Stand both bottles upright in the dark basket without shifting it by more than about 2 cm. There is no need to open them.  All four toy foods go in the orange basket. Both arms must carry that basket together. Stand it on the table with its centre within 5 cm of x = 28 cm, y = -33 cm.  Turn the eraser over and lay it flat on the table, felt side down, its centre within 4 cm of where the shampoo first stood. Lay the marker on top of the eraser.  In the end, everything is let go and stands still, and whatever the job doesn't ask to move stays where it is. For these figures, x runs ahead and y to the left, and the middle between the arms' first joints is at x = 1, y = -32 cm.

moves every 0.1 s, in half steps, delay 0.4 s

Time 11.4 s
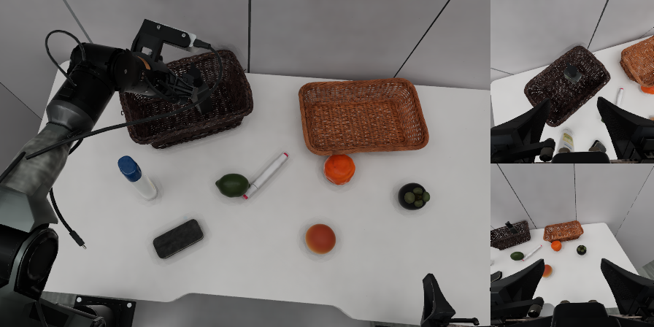C569 R585644258505549587599509489100 L464654346514588545596498474082

L443542383504430502500
L449554400504436502500
L455560418504440502500
L467546447504456502500
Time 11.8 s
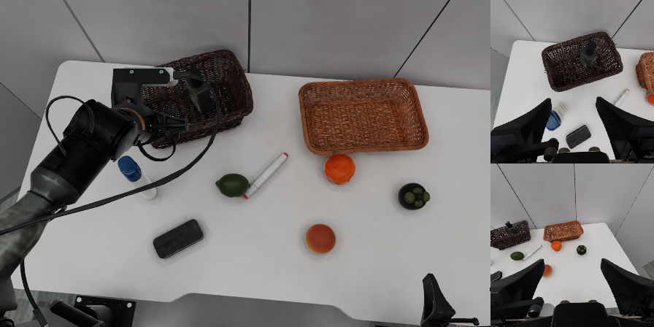C569 R585644258505549587599509489100 L457656324495588547599499512077

L477530466504470504500
L485510487504484504500
L490498499504494504500
L490494503
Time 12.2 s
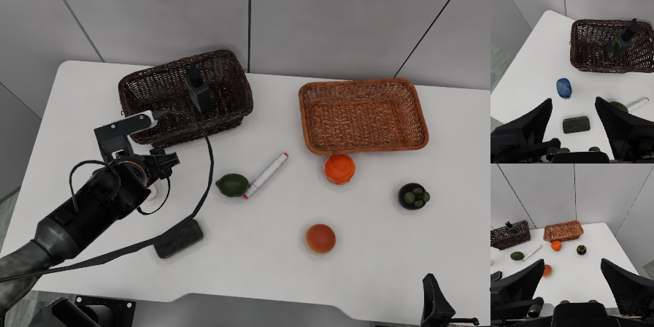C569 R585644258505549587599509489100 L450667308479588542589500545076

L490494503
L490494503
L492494505
L494494503
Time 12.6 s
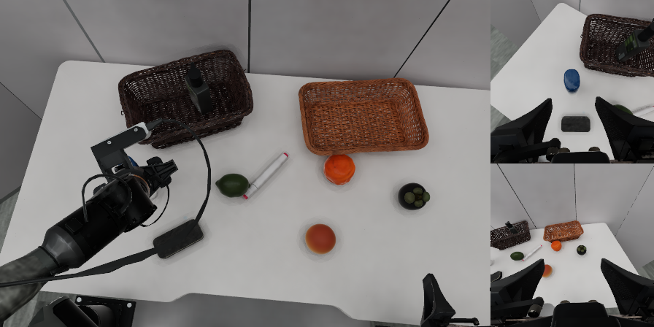C569 R585644258505549587599509489100 L450668306477588541586499551076

L496496502
hold
hold
hold
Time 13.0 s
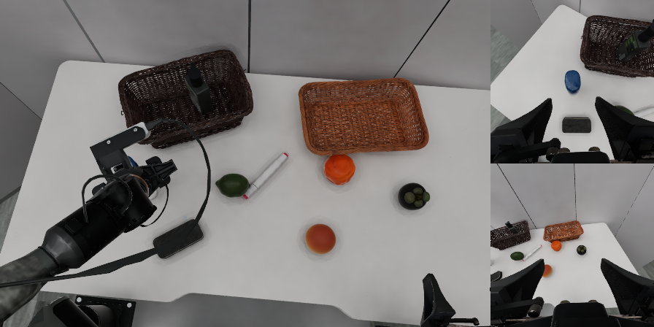C569 R585644258505549587599509489100 L449668307475587542587500550076

L495510509502496500500
L489522517502492500500
L483552534500490500500
L480578546500490498500
L482586546500494498500
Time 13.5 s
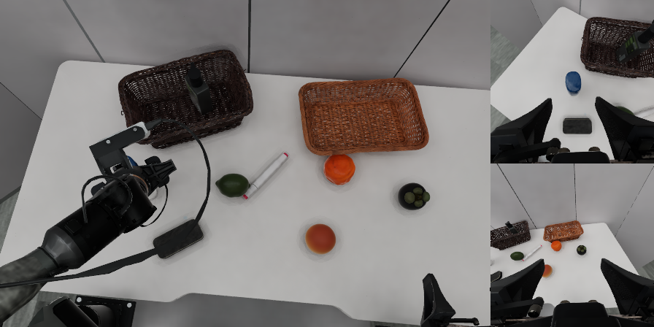C569 R585644258505549587599509489100 L449668307475587542586501550076

L485580539
L490558527
L494542519
L499524512500500498460
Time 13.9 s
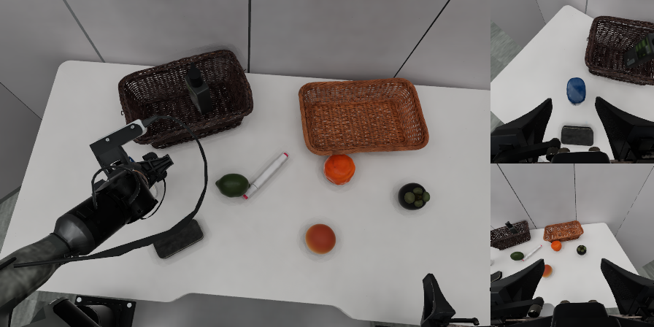C569 R585644258505549587599509489100 L445677312471587541583501555076

L499516506498500500460
L500512502498500500460
L500510502498500498460
L500508502498500498467
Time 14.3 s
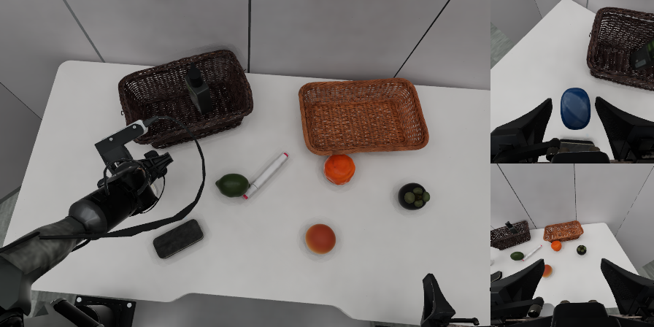C569 R585644258505549587599509489100 L444684316472586542583500555061

L500508502498500498467
L500508500498500500468
L500494500
L500480498
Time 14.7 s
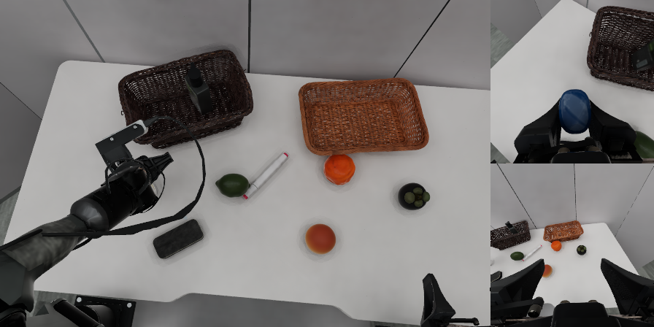C569 R585644258505549587599509489100 L443684316472586542583500555034

L500446498
L500410500500504498490
L500376502504506498490
L502362504504510498490
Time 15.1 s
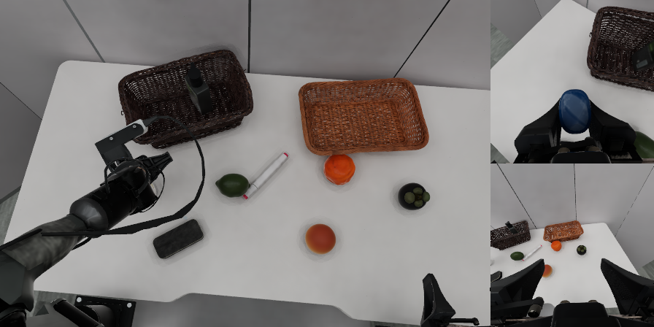C569 R585644258505549587599509489100 L443684316472587541584501555034

L502384502504508498490
L502410500504506498490
L502446498
L502464498
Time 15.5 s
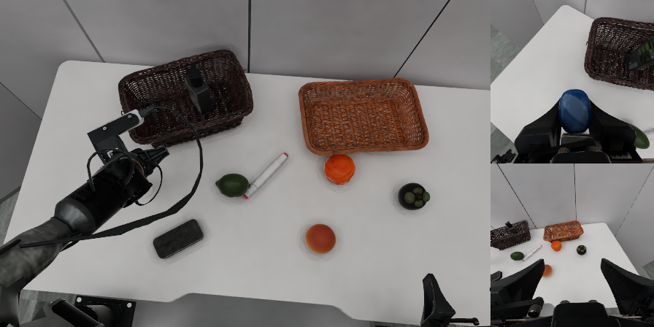C569 R585644258505549587599509489100 L443670316473587541585502552034

L502474500
L502474502506500497490
L502474504506500495490
L504474504506500495490
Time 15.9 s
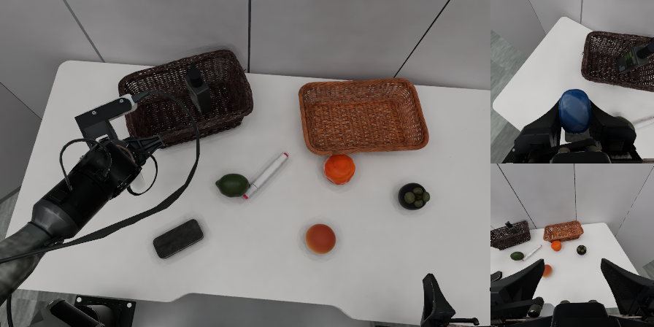C569 R585644258505549587599509489100 L443662316473588540587503550034

L504480504506502497490
L502488502
L500494500
hold
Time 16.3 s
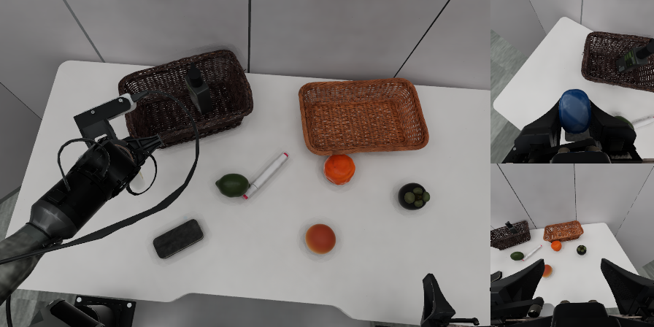C569 R585644258505549587599509489100 L443661316474587541586502550034

hold
hold
hold
L500482504
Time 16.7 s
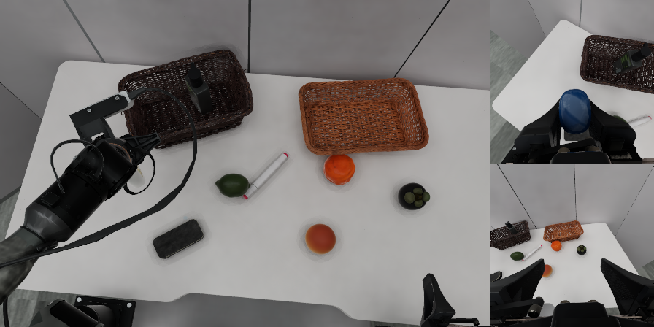C569 R585644258505549587599509489100 L443659316475587542587501550034

L501466506500502500490
L506430526500506500490
L512404543500510498490
L519406579498512500490
L525426604496514500490
L529468626496516500490
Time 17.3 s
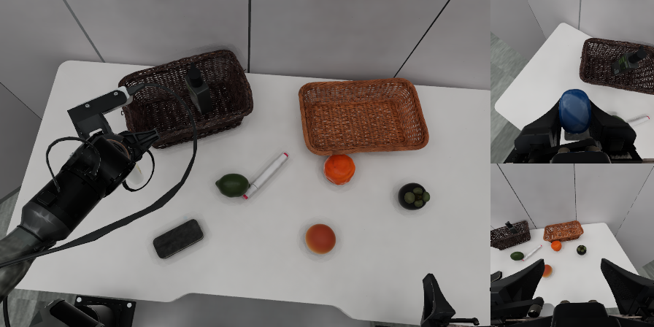C569 R585644258505549587599509489100 L444654318475587543587501549034

L532494638496516500490
L535526641496516500490
L537544641498516500490
L531576620498516500490
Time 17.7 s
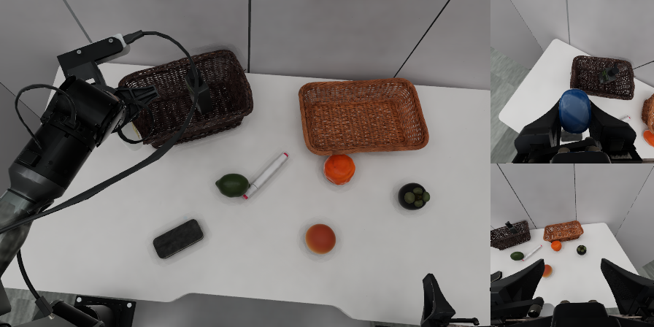C569 R585644258505549587599509489100 L447638334479586546591499542034

L527598602500516498490
L520616570502516498490
L517624551504514498490
L513624529504514498490
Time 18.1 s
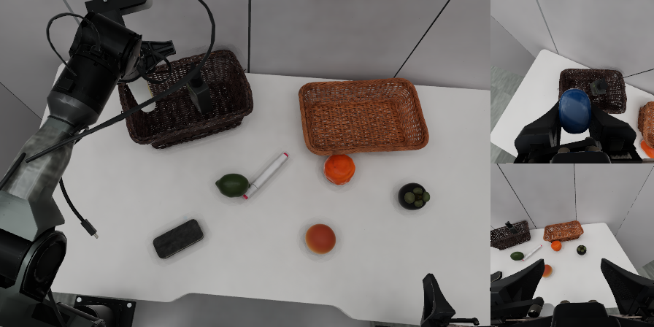C569 R585644258505549587599509489100 L452644356482587546594502535034

L510620517504514498490
L505598512504510498490
L503578510504508498490
L503554510504504498490
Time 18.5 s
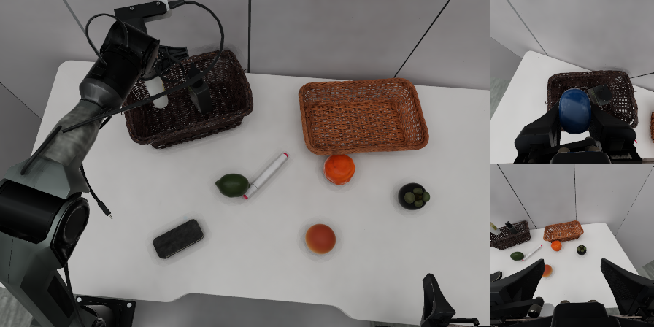C569 R585644258505549587599509489100 L454663364486587546596502527034

L503540510
L503528508
L503520506
L500514504502500498532
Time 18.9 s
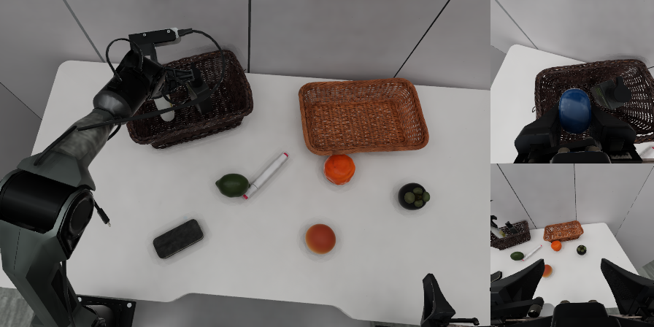C569 R585644258505549587599509489100 L454678365488587547598502522034

L500512502502500498532
L500510502502500498525
L500512500500500498506
L498514496
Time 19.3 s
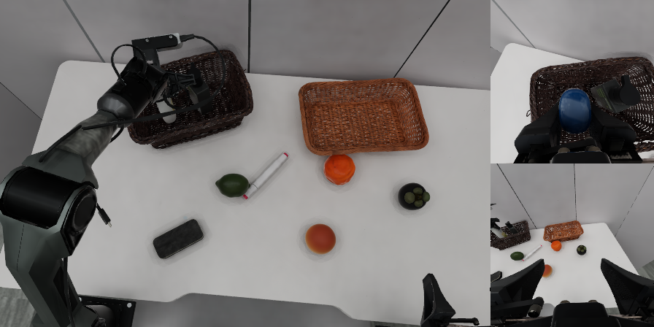C569 R585644258505549587599509489100 L455680365488587548598501522038

L498514496
L500512496
L502508496
L502506498
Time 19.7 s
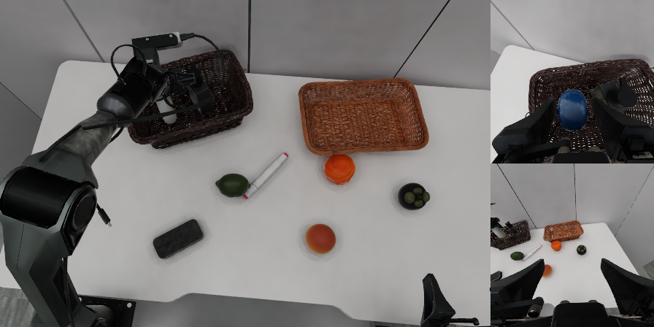C569 R585644258505549587599509489100 L455680366489586549598500521063

L502504498
hold
hold
hold
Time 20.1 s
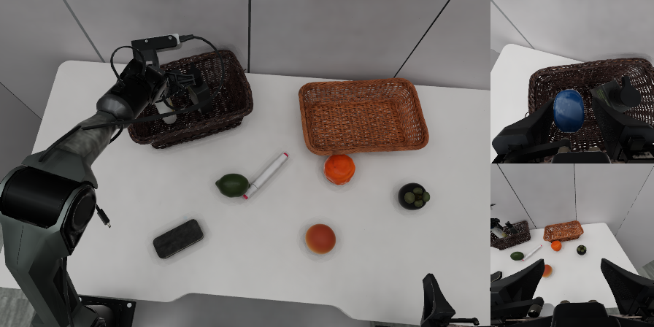C569 R585644258505549587599509489100 L454681366489587549598500522063

hold
R499502512494500505500 L505488490
R498502522491498509500 L508472479
R489518555473498516500 L507428469498506500500
R479528582462496521500 L511386461498510500500
R464542594457498518500 L509354463496518500506
R452550591459496514500 L507338467496524500506
R433564584460498506500 L500338460496526502506
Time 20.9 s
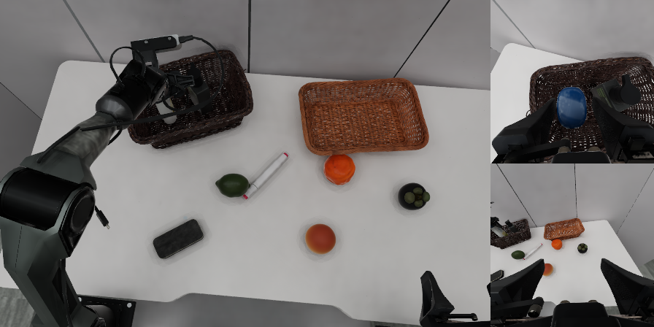C569 R585646261502555583599513489100 L454678364489587548598500522063

R419576582462498501500 L493344448494528503500
R408588566465496495500 L471388418494528503505
R400596553467492493500 L450426392494528503500
R396602531471490489500 L437490379494528503505
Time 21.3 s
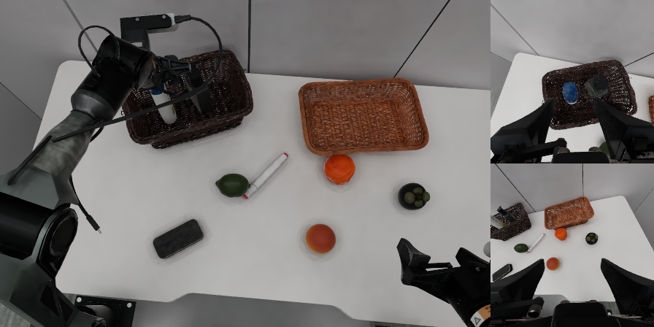C569 R577656274494576565598518488100 L457654359495588548599500510070

R397606515473490486500 L431536376492528503500
R408602500479490486500 L431564382494528501505
R421594491483490487500 L432568388498528500500
R443570489489492491500 L439560401500526500500
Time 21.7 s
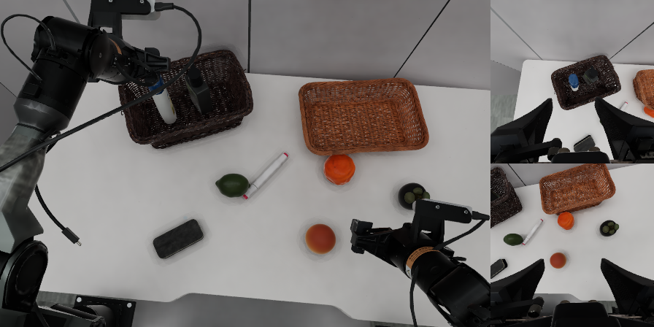C569 R562672283496589546599511488100 L450639344501589546600501496076

R461548491493494493500 L446552410500524500500
R480524498498496496500 L464534437502520500500
R490510501 L476522456502514500500
R496504502 L490508481504508500500
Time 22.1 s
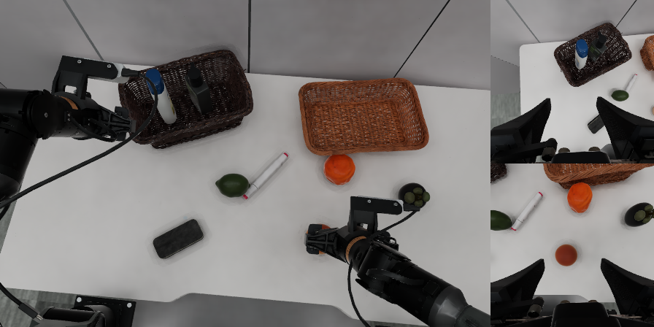C569 R549688282501594535600502492100 L437651324507591540598500482080

R496502502 L497500492
R496502502 L500496500
R498502500 L500494500
R498502500 L502494500
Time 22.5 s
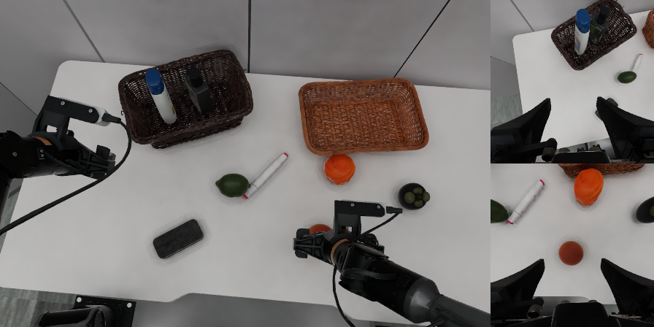C569 R547691281502594533600500493100 L432657314511592539596500474080

L502496500
hold
hold
hold
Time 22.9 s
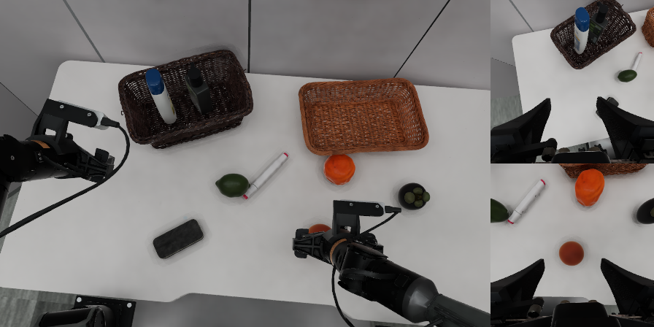C569 R546691281502594534600500494100 L432657314511591540596500473080

hold
R502516502
R503530506500502498500
R503560510
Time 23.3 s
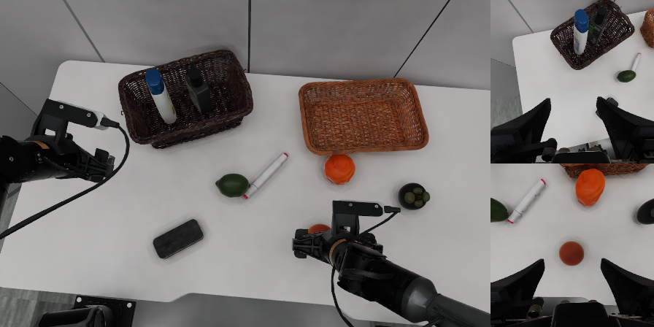C569 R546691281502594534600500494100 L432656314511591540596500473080

R507584509
R509586509
R509578509
R509554505
R510538503
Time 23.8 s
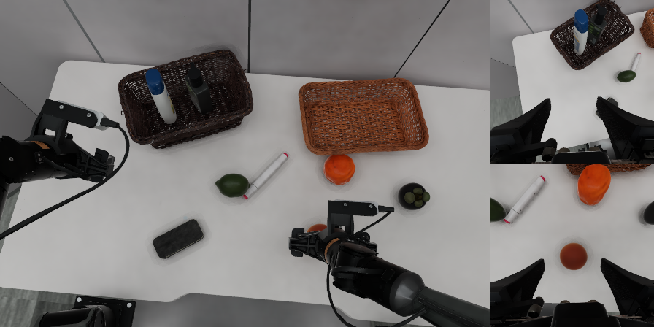C569 R545699283503594534600499494100 L432656314511591540596500473080

R510520499498502498460
R512510497498502498460
R512506497498502498460
R512504497498502498460
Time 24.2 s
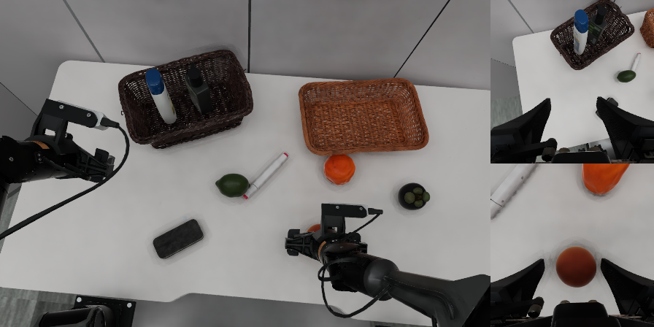C569 R545709285501594534600501495100 L432656314511591540596500473080

R512504497498502498460
R512504497498502498460
R512504497498502498460
R510486497
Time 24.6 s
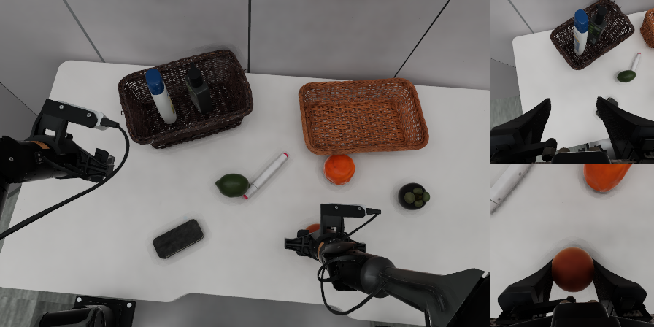C569 R545710285501594534600501495058 L432656314511591540596500473080

R508470497
R508438501
R507412509
R501412516
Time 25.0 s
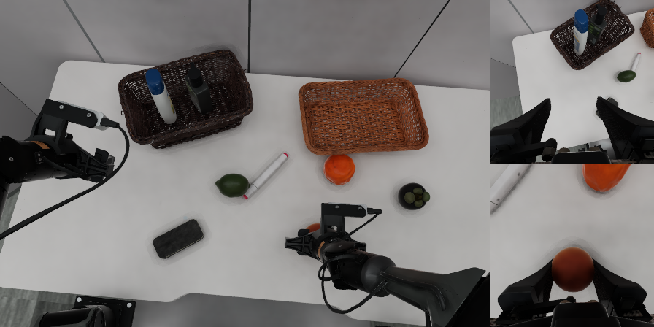C569 R545710285501594533600501495058 L432656314511591540596500473080

R502426518500500502490
R499452514
R497470510
R495482509
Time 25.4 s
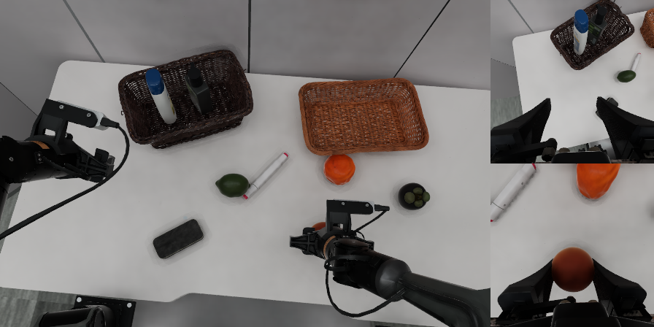C569 R547700285503595532600499494058 L432656314511591540596500473080

R495484509
R493484509
R495488507
R496494504
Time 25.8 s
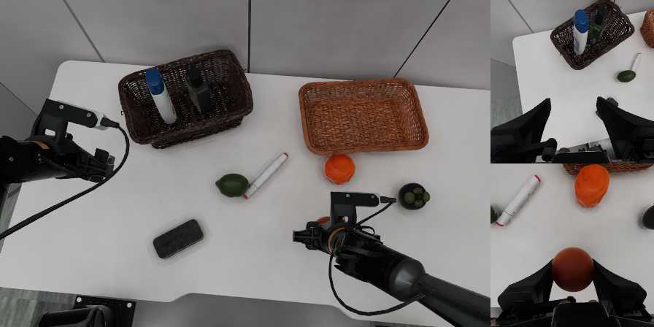C569 R548696286503595531600498495058 L432656314511591540596500473080

hold
hold
hold
R503486510
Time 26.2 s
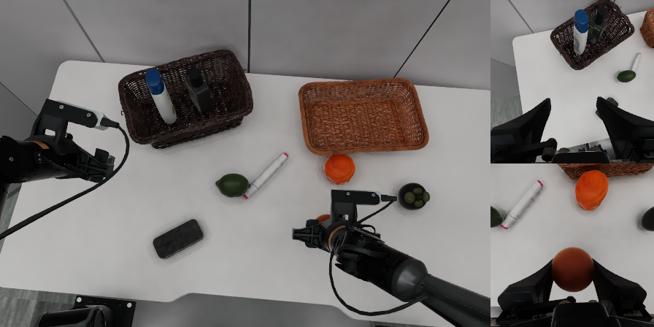C569 R547695287502595532600500495058 L432656314511591540596500473080

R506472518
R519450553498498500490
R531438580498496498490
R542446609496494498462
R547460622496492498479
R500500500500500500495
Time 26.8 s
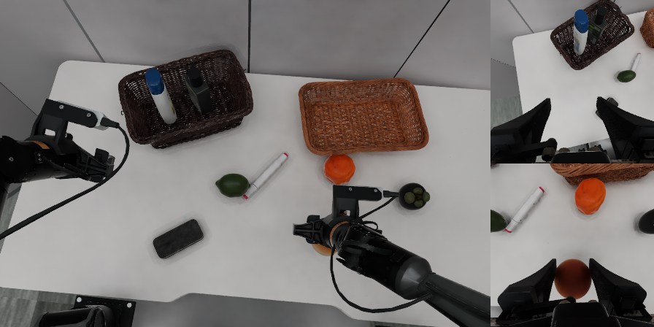C569 R548690291502594533600500494038 L432656314511591540596500473080

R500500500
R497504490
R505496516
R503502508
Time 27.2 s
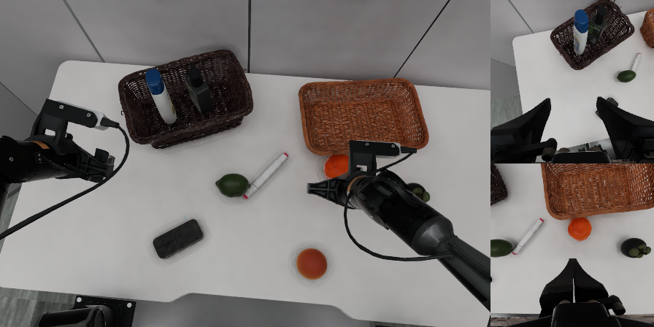C569 R554681307501595533600501495000 L432656314511591540596500473080

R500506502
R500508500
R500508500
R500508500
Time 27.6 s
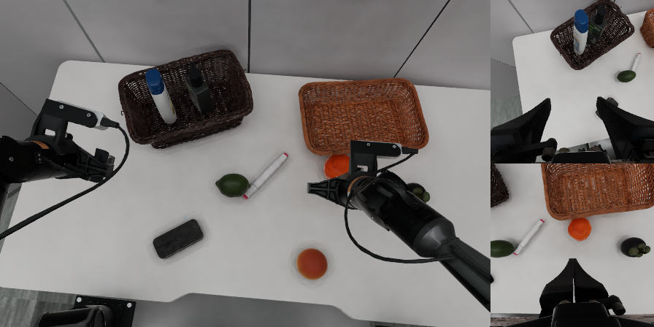C569 R553681305501594533600501493000 L432656314511591540596500473080

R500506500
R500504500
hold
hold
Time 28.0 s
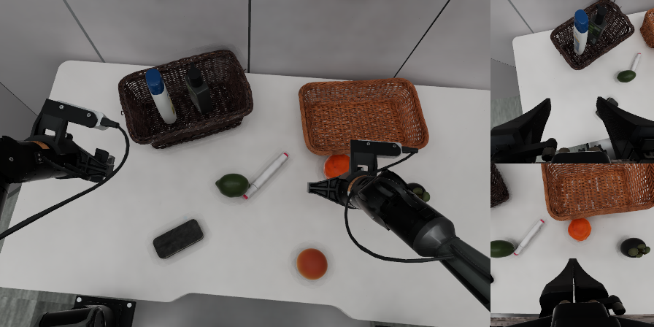C569 R553681305501594533600501493000 L432656314511591540596500473080

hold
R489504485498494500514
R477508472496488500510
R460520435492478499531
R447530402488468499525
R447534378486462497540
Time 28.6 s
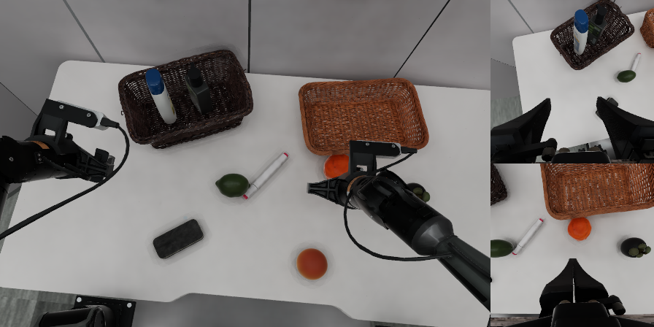C569 R553682305501595532600501494004 L432656314511591540596500473080

R450532370486460499532
R463528377488462499540
R476524386488464499527
R486516415492474499521
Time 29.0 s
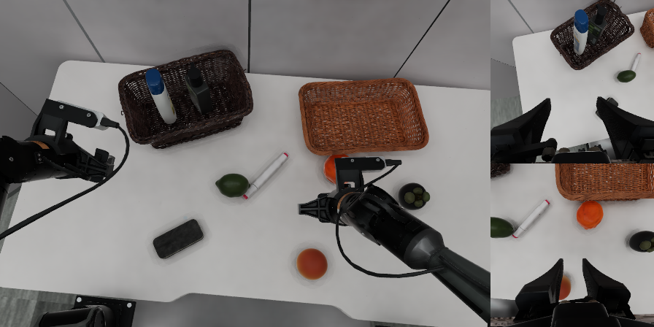C569 R547687292499597525600499509048 L432656314511591540596500473080

R493510440494480501510
R495502468498490502505
R497500484500494502500
R497496492
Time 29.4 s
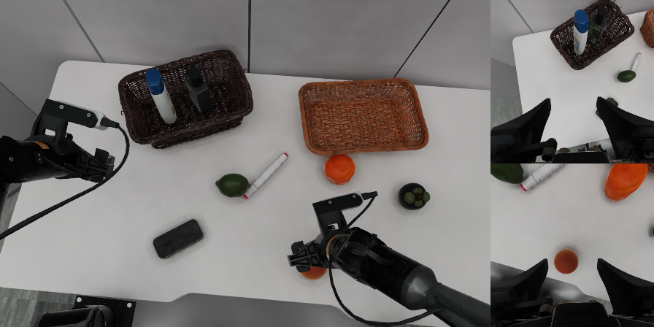C569 R542692273497599516596498528092 L432656314511591540596500473080

R498496496
R498496496
R500498496
R500498496
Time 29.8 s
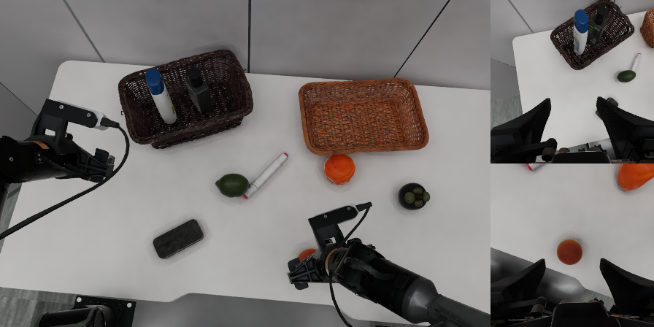C569 R542692270497599514595499532097 L432656314511591540596500473080

hold
hold
hold
hold
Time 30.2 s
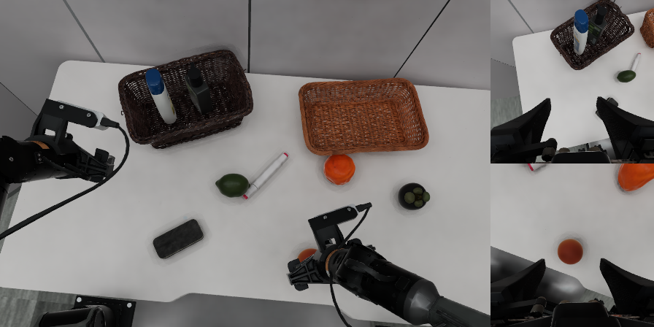C569 R542692269496599515595499533097 L432656314511591540596500473080

R500514504
R501526506
R499558508
R501586510500502498500
R503590510
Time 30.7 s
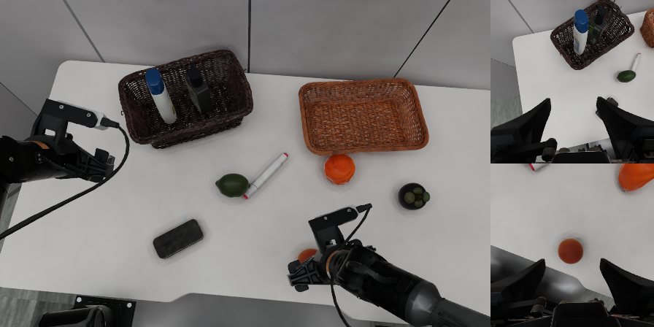C569 R542692269495599515594500533097 L432656314511591540596500473080

R503582510
R501558508
R503542506
R504524504500502498460
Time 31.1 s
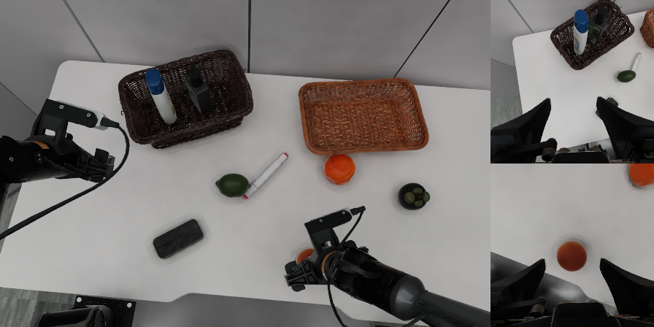C569 R541703270495599516594500533097 L432656314511591540596500473080

R506516501498502496460
R508510501498502496460
R508508499498500496460
R506508499498500496460
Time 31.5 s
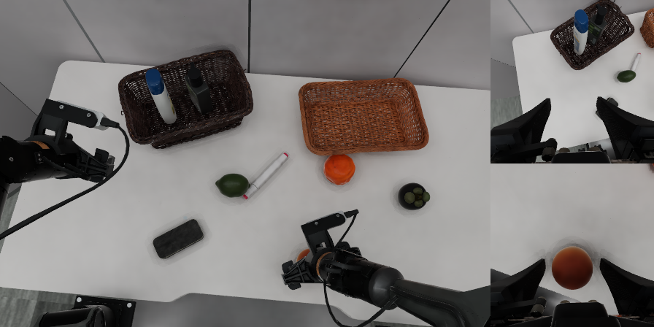C569 R540709271494598517594500533083 L432656314511591540596500473080

R506508499498500496460
R506508499498500496460
R506492499
R506476499
